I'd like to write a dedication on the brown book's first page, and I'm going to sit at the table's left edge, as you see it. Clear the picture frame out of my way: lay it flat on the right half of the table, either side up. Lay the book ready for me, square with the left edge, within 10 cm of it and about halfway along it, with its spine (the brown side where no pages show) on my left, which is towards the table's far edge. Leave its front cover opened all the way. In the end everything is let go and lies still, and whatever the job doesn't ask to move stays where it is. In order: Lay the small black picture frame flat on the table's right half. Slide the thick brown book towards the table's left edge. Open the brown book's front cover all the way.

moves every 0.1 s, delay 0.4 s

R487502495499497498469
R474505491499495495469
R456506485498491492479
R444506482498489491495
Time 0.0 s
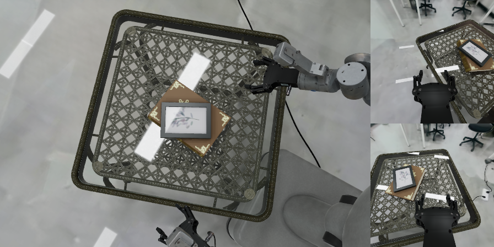C578 R547699329425559529535498594070e666690291 L490701229437559551563500578069e583691145

R440504484499489490500
R441504486500489490500
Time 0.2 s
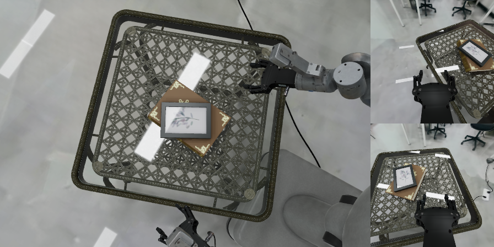C578 R542701327426562526532498595043e661690294 L490701229437559551563500578069e583691145

R444503489500489491500
R447503487499490491500e441462522
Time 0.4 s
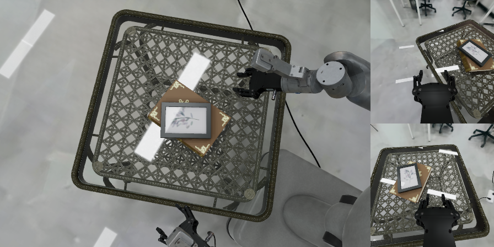C578 R532704322429568518524500597039e651687302 L490701229437559551563500578069e583691145

R457501489500492493500
R464498492500493495500
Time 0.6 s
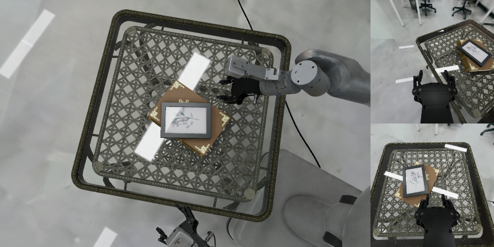C578 R520706318434574511516499599039e639681310 L490701229437559551563500578069e583691145

R477500495500496497500
R485498498500498498500
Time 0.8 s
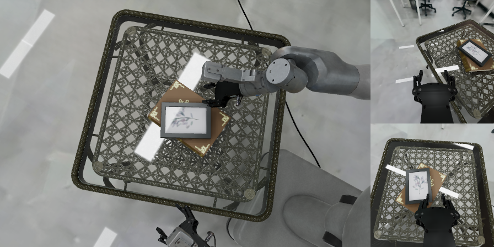C578 R510708314439579505508500600039e627675315 L490701229437559551563500578069e583691145

R494500498e493487507
R497498500e498491507
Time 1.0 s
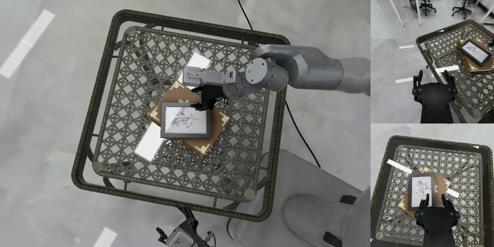C578 R503709312442581501503501600039e619669317 L490701229437559551563500578069e583691145

R500499505
R500500503
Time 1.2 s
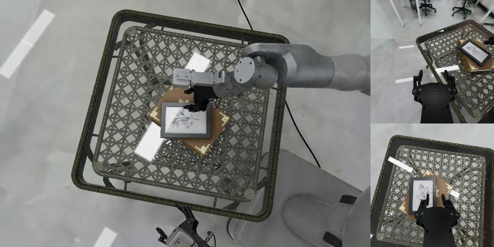C578 R500708312443582500501501600039e616666317 L490701229437559551563500578069e583691145

hold
hold
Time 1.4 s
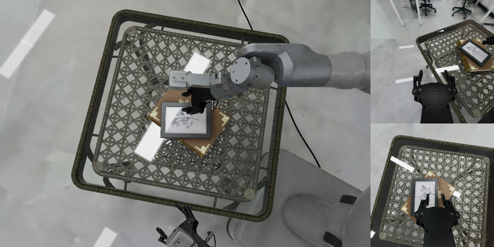C578 R500708311443582499501501600039e615664318 L490701229437559551563500578069e583691145

hold
hold
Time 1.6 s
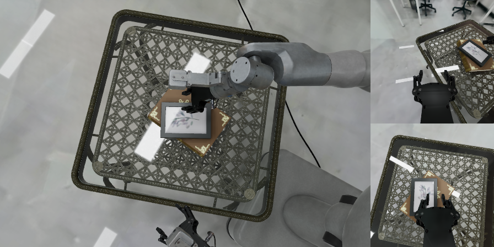C578 R500708311443582500501501600039e615664318 L490701229437559551563500578069e583691145

hold
R500510501
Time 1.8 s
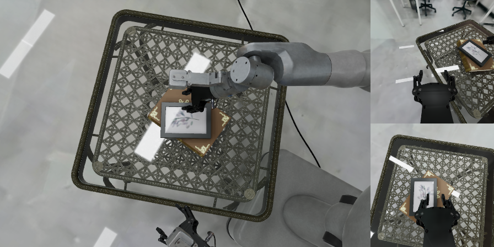C578 R500708311443582500501501600039e615664318 L490701229437559551563500578069e583691145

R500520503
R502524502
R502522501
R502517499e502496505
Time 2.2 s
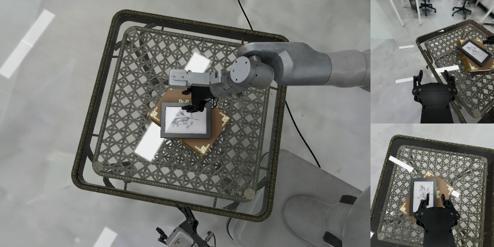C578 R499709312442582500501500600039e615664318 L490701229437559551563500578069e583691145

R502514499e502494506
R501509503
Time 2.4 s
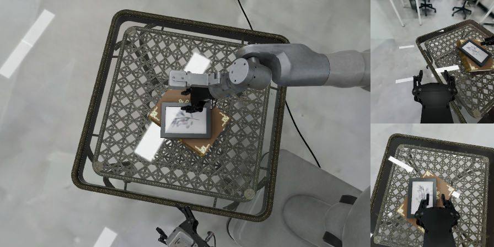C578 R499713312443582500501500600039e615664318 L490701229437559551563500578069e583691145

R500508501
R500507499
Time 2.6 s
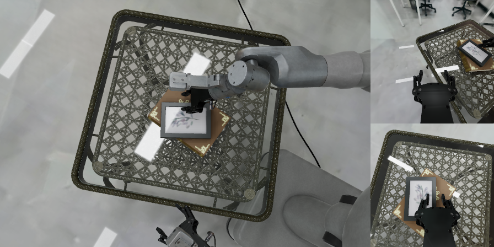C578 R499717312443582499501502600039e616664319 L490701229437559551563500578069e583691145

R501507499
R502507498500500500460
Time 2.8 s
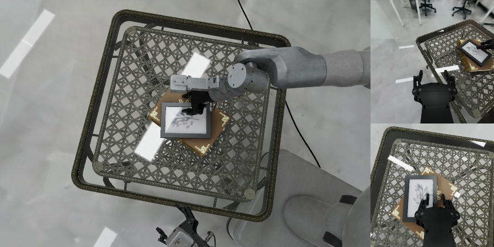C578 R500719312443582500501500600039e616663320 L490701229437559551563500578069e583691145

R502506498500500499460e500497503
R503506498500500498473e500496503
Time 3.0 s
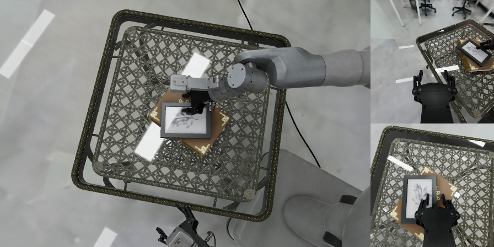C578 R499720313442582500501500600039e616663320 L490701229437559551563500578069e583691145

R503504502501500499487
R503505502501500499487
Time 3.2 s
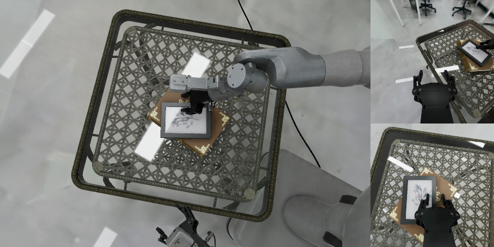C578 R499720313441581500501501600027e616663320 L490701229437559551563500578069e583691145

R503505501501500499487
R503498501
